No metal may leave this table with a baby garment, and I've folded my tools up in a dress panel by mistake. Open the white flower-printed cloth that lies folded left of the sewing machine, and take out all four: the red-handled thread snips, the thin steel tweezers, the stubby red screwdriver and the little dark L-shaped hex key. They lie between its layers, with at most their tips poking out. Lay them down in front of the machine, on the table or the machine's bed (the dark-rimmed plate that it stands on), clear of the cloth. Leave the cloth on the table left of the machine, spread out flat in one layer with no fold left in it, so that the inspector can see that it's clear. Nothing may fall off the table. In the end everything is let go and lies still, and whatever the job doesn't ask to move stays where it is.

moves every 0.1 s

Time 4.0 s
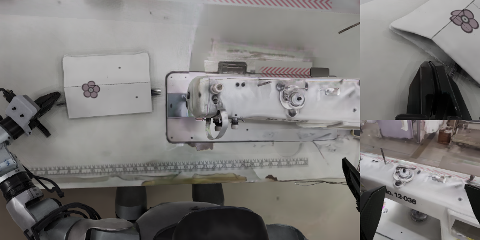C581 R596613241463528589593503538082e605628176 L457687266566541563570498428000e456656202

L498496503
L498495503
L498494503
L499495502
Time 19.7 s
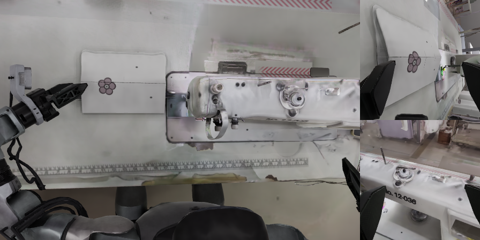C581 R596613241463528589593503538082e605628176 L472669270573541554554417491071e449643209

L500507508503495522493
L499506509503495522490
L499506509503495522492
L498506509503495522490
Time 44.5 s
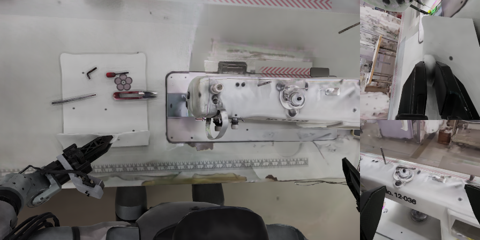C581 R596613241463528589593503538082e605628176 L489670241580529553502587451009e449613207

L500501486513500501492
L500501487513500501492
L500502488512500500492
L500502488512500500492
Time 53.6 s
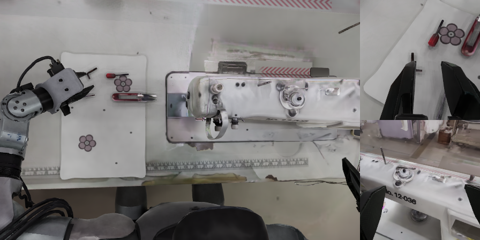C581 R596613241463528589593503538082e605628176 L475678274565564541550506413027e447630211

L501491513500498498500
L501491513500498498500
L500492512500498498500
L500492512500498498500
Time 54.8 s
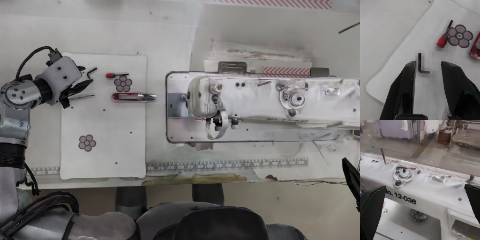C581 R596613241463528589593503538082e605628176 L475680277564567538552498415027e449633215

L503490507504500498500
L502494504
L501496502
hold
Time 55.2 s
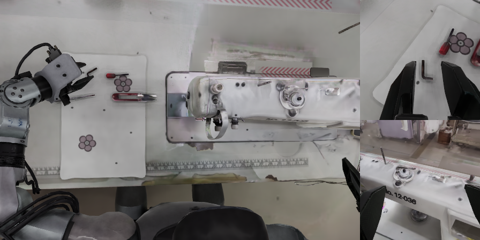C581 R596613241463528589593503538082e605628176 L475677279565564540552500415027e449633215

hold
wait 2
L501507500
L501513501
L501517502499499501500
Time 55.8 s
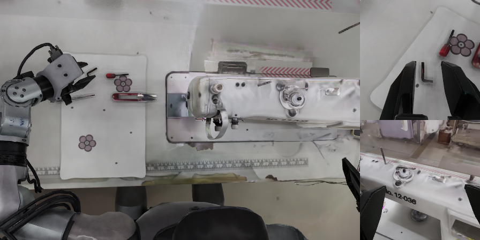C581 R596613241463528589593503538082e605628176 L476679279566563540552500415027e449635216

L499519501
L499519501
L500519501
L499519501500499501500
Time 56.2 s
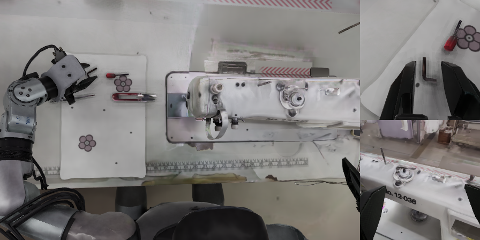C581 R596613241463528589593503538082e605628176 L477685280566564541553499415027e450638217

L499517501
L499512500500499502474
L499507500500500502474
L499504498499500502486
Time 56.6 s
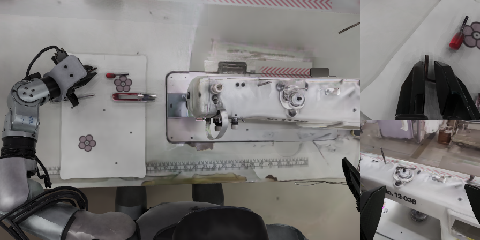C581 R596613241463528589593503538082e605628176 L477687281565563542554500416011e451640218

L499504498499500501490
L499504498499500501490
L499504498499500501490
L507486487
L516468476
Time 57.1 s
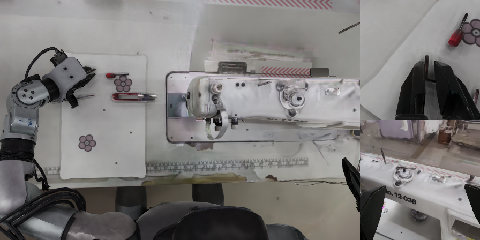C581 R596613241463528589593503538082e605628176 L476686278563566542555501417011e450638216

L518470479
L519477495502502496491
L510491503502501497491
L503495503
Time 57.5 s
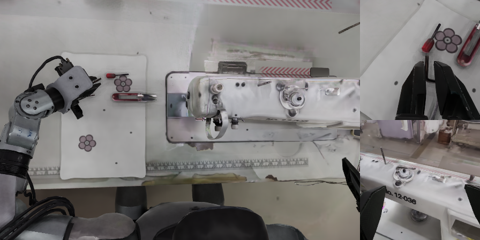C581 R596613241463528589593503538082e605628176 L480681273564565540554499416011e448631212

L502494503
L502494503
L501495503
L500497502
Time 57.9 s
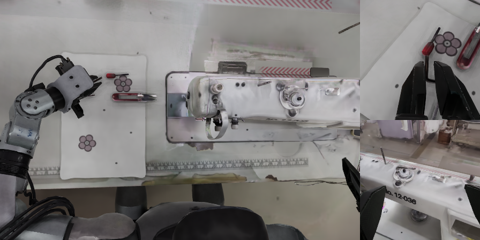C581 R596613241463528589593503538082e605628176 L480680274564565541554499416011e448631212

L499498501
hold
hold
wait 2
L507492487501506497491
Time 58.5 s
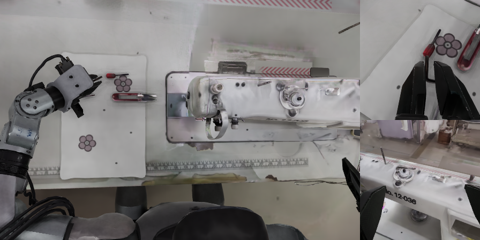C581 R596613241463528589593503538082e605628176 L480679274565564541554500416011e448630212

L514483475502512493491
L521475466503517490491
L526471466504518488491
L526470466505518488491
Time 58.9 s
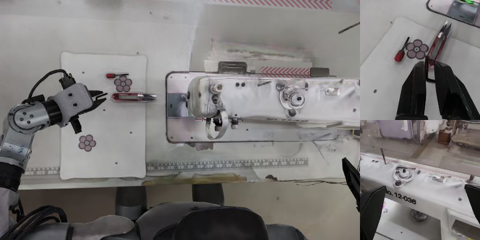C581 R596613241463528589593503538082e605628176 L485672263576557530539498408011e447623208

L526470466505518488491
L525471465504518488491
L524473464503518488491
L523474463503517488491
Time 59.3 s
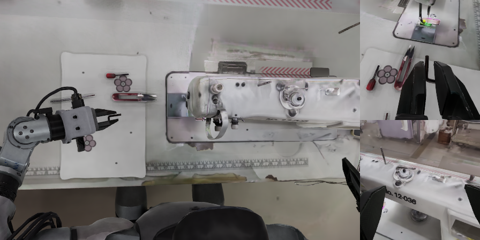C581 R596613241463528589593503538082e605628176 L492663253586547517520499402010e449614207

L521475462503517488491
L519485472501512494491
L518496482499507500491
L515503490498504504491
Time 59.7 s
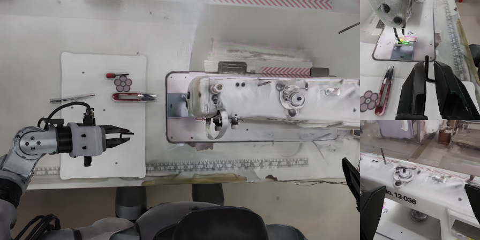C581 R596613241463528589593503538082e605628176 L499656243591541504504501400010e451608207

L514507492498503504491
L513510493498501503491
L513511493
L514512493498501502491
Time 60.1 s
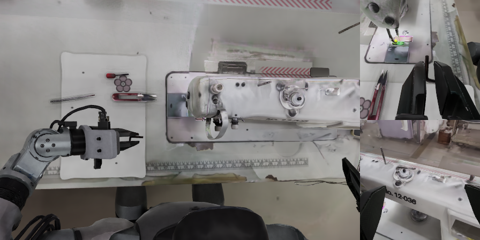C581 R596613241463528589593503538082e605628176 L504658241590544502502501400010e451608207

L514512493
L514512492499501502491
L514512492
L512511493498501502491
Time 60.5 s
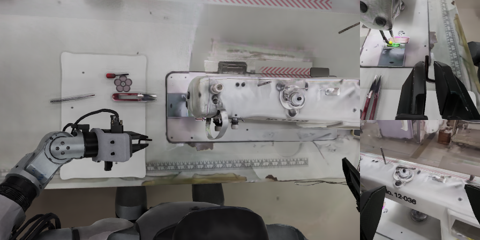C581 R596613241463528589593503538082e605628176 L509661239589545501501502400010e450612207

L512511493498501502491
L513512493498501503491
L514512492
L514511492
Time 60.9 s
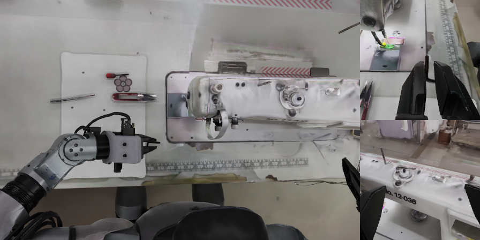C581 R596613241463528589593503538082e605628176 L513665238588547500500501400010e448617207

L514511492499501502491
L515511492499501503491
L514512492499501503491
L512511492499501503491
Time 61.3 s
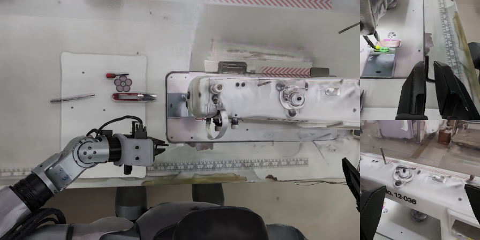C581 R596613241463528589593503538082e605628176 L518667236588548500499501400010e447623207

L512512492499501502491e500515506
L513512491498502502491e501516508
L514513489497502502491
L514515488496501502491
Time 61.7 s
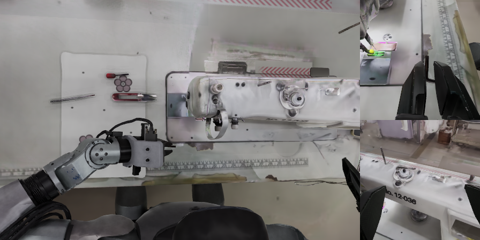C581 R596613241463528589593503538082e605628176 L523670235587550499498502400010e447630210

L514514489498501503491
L515512490498502503491
L515512490498502503491
L513511490498502502491
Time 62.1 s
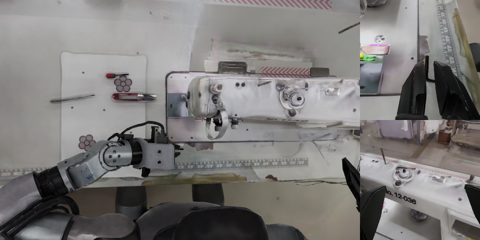C581 R596613241463528589593503538082e605628176 L527673234586552498498501400010e448636212

L512512490498502502491
L513511490
L515511490499502502491
L515511489499502502491
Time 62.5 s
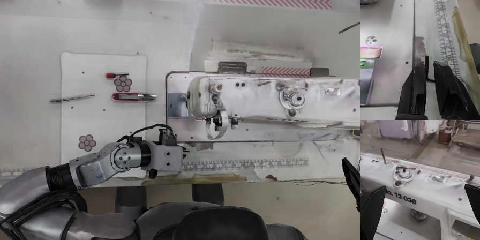C581 R596613241463528589593503538082e605628176 L531676232585553497497500400010e451642215

L515511489499502503491
L515511489499502503491
L515510489500502502491
L513510490500502502491
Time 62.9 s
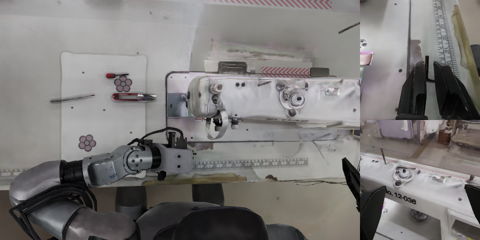C581 R596613241463528589593503538082e605628176 L536679230583555497496500400010e455648219

L513509490500503502491e511509511
L514509490500503502491e512509513
L515511489499503502491
L515511487498502501492
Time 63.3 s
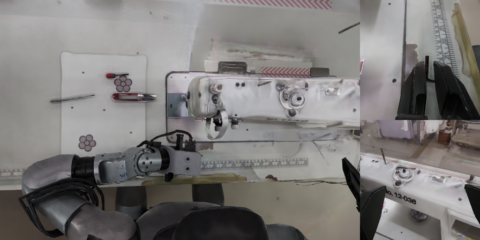C581 R596613241463528589593503538082e605628176 L541682228582557496495501400010e460652222

L515510489499502502492
L515510490499502502492
L515510490500503502492
L513509491500503502492
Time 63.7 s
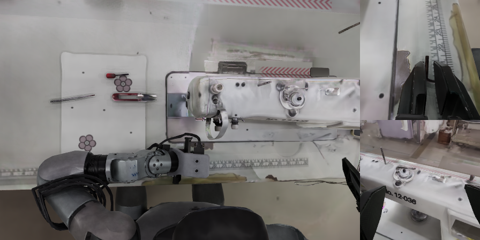C581 R596613241463528589593503538082e605628176 L546685226581559495494499400010e465656224

L512511493
L511512494
L509511494
L505508493500502500514
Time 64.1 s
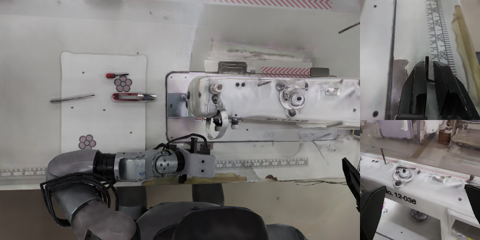C581 R596613241463528589593503538082e605628176 L549687226582557495494501400010e468658225

L501507493499501502513
L499506493499501502510
L500503493
L500503493
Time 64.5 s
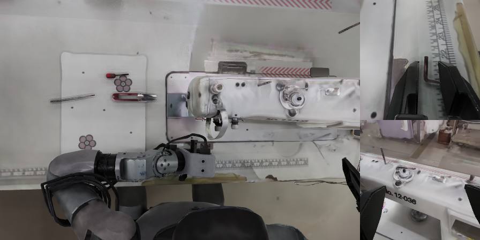C581 R596613241463528589593503538082e605628176 L549688226581558496494500400020e467658224

L500504493
L482487495499502494500e475482491
L463470498499501487500e452462477
L450456503499500481500
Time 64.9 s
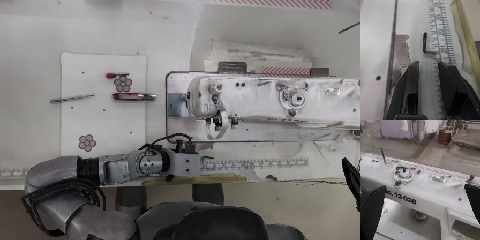C581 R596613241463528589593503538082e605628176 L538687226583556496496498400020e458650220

L457444505501501474500
L460440512503501471500
L458442518504500472500
L474457516505500480500
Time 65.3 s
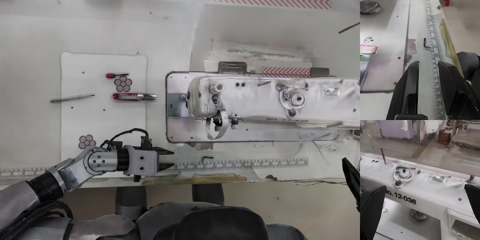C581 R596613241463528589593503538082e605628176 L522672229594534495496497400020e447632209

L490473511505500488500
L501487505503501493500
L501494503502500497500
L501495503
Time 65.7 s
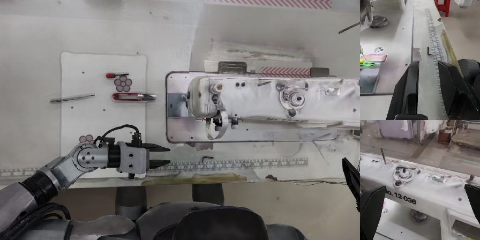C581 R596613241463528589593503538082e605628176 L521668231596528496496499400020e447630208

L501494502
L501495501
L501497501
hold
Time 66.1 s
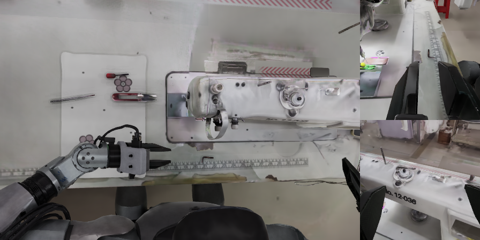C581 R596613241463528589593503538082e605628176 L521667231596526496496500400020e447630208

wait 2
L498502502e500500500
L494506506501500503500e500501501
L486513512501500506500e500502501
L479519519502500510500e500503502
